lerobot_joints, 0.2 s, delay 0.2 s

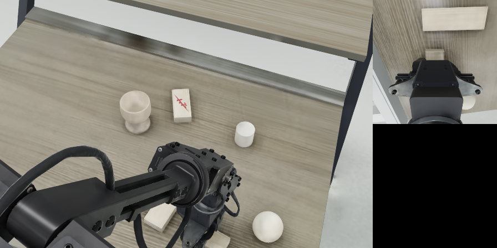R joints -14 -1 45 0 47 -95, 217 -51 26, -2 1 -100, 99 -16 -3, 29. Camera -20 -124 593, 56 23 -80, 38 -92 0
{"j1.pos": -14.0, "j2.pos": -0.6, "j3.pos": 44.9, "j4.pos": 0.1, "j5.pos": 46.8, "j6.pos": -94.7, "grip.pos": 51}

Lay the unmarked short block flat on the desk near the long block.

{"j1.pos": -14.3, "j2.pos": -0.1, "j3.pos": 46.8, "j4.pos": 0.0, "j5.pos": 44.2, "j6.pos": -94.9, "grip.pos": 0}
